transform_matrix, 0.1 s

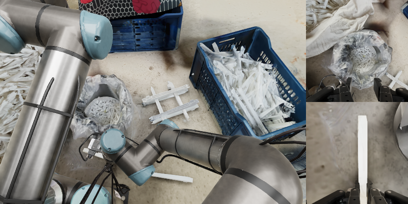R 187 232 18, 4 16 -99, 97 -25 0, 15. L 373 300 413, 0 0 -100, 83 -56 0, 44. Camera -31 46 963, 47 3 -88, 6 -100 0
right matrix: 0.249 0.968 0.044 0.187 0.954 -0.252 0.160 0.232 0.166 0.002 -0.986 0.018; gripper: 0.015
left matrix: 0.561 0.828 0.003 0.373 0.828 -0.561 -0.003 0.300 -0.001 0.005 -1.000 0.413; gripper: 0.044

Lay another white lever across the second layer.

right matrix: 0.249 0.968 0.044 0.184 0.954 -0.252 0.160 0.227 0.166 0.002 -0.986 0.034; gripper: 0.000
